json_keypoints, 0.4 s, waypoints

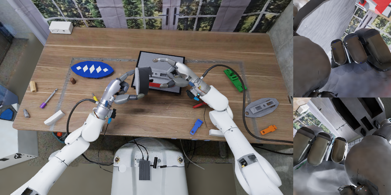R 497 -49 259, -23 97 -10, -96 -25 -12, 95, tips -81 -111 226, -87 -228 224, -31 -144 132, -12 -150 120, 3 -158 114. L 475 31 216, 20 -95 -24, 97 17 16, 88, tips -82 115 222, -85 222 220, -29 146 128, -12 151 121, 5 160 111. Camera 121 -9 855, 42 1 -91, 0 -100 -2
{"right": {"points": [525.2, -165.3, 271.5, 552.5, -35.2, 265.7, 441.9, -63.4, 252.3], "thumb": [-81.5, -111.0, 225.8], "index": [-87.1, -227.5, 223.6], "middle": [-31.1, -144.4, 131.6], "ring": [-12.2, -150.1, 119.6], "little": [2.7, -158.0, 114.4]}, "left": {"points": [451.2, 144.8, 244.6, 528.2, 39.8, 224.7, 422.6, 21.7, 207.7], "thumb": [-82.0, 115.3, 221.6], "index": [-84.9, 222.5, 219.8], "middle": [-29.2, 145.9, 128.5], "ring": [-11.5, 151.3, 120.5], "little": [4.6, 160.3, 111.3]}}

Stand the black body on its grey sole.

{"right": {"points": [522.0, -152.0, 271.7, 548.9, -21.8, 266.5, 438.3, -50.3, 252.8]}, "left": {"points": [451.1, 145.5, 240.9, 511.0, 36.5, 237.3, 447.5, 21.7, 229.7]}}
